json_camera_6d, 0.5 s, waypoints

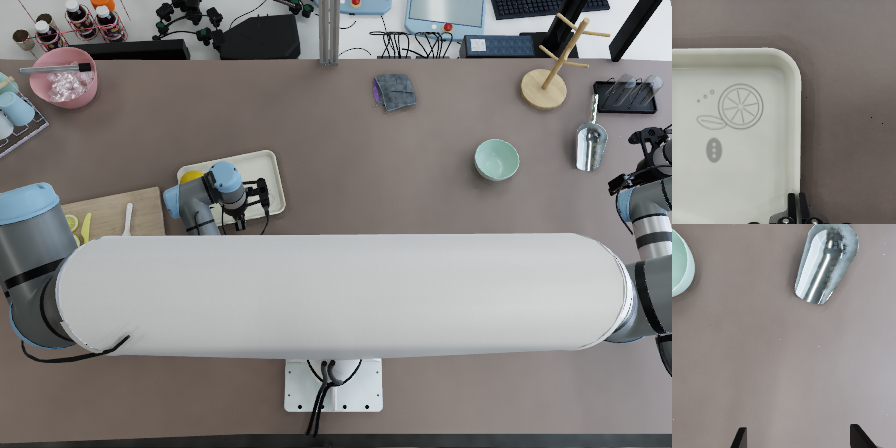R 785 -93 1519, -6 32 94, 98 -16 12, 88. L -282 -15 1661, -1 34 94, 23 91 -33, 6. Camera 1591, 1 -35 -94
{"right": {"position": [0.785, -0.093, 1.519], "rotation": [-0.194, -0.932, 0.306, 0.979, -0.165, 0.120], "gripper": 0.088}, "left": {"position": [-0.282, -0.015, 1.661], "rotation": [0.974, -0.209, 0.091, 0.228, 0.915, -0.333], "gripper": 0.006}}

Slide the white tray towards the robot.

{"right": {"position": [0.785, -0.093, 1.519], "rotation": [-0.194, -0.932, 0.306, 0.979, -0.165, 0.120], "gripper": 0.088}, "left": {"position": [-0.282, -0.018, 1.652], "rotation": [0.974, -0.209, 0.091, 0.228, 0.915, -0.333], "gripper": 0.035}}
